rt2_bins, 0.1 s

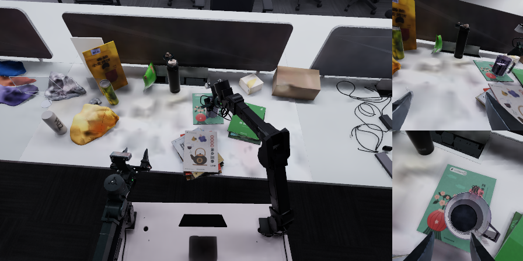R 537 -41 147, 61 27 -74, 41 -91 1, 44. L 242 281 168, 99 -12 -4, -11 -98 18, 88. Camera -166 26 978, 54 1 -84, 3 -100 1

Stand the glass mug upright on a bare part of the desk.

0 129 129 127 128 129 128 127 128 128 128 128 128 128 0
